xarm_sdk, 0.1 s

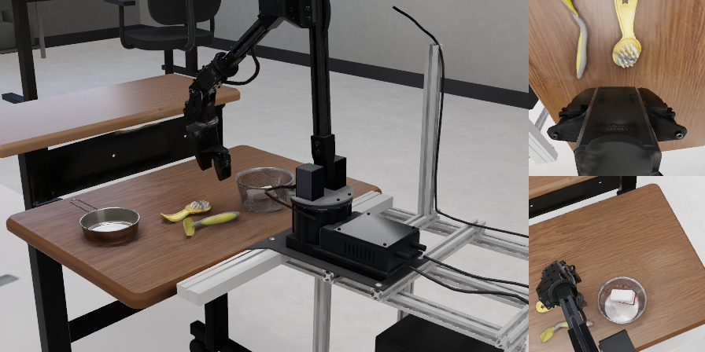R 266 -24 85, 5 -19 -98, 99 -15 8, 47. Camera -619 798 524, 64 -69 -35, -73 -68 0
arm.set_servo_cartesian([266.1, -24.3, 84.6, 175.6, 10.3, 80.6])
arm.set_gripper_position(770)

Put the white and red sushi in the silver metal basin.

arm.set_servo_cartesian([244.4, -76.2, 92.4, 170.9, 5.6, 69.2])
arm.set_gripper_position(788)
